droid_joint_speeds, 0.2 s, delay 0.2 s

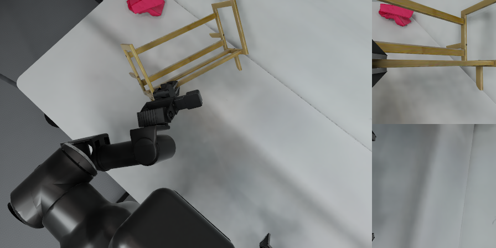R joints 55 -8 -24 -134 -9 24 30, 246 -330 144, 77 22 -60, 27 -96 -1, 107. L joints 6 23 -32 -133 -84 89 -56, 391 292 225, 68 30 -66, -31 -71 -64, 11. Camera 174 48 1052, 17 15 -98, 66 -75 0

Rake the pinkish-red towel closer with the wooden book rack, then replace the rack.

[0.00, 0.00, 0.00, 0.00, 0.00, 0.00, 0.00, 0.00, -0.04, -0.21, 0.36, 0.21, -0.25, -0.14, -0.26, 1.00]
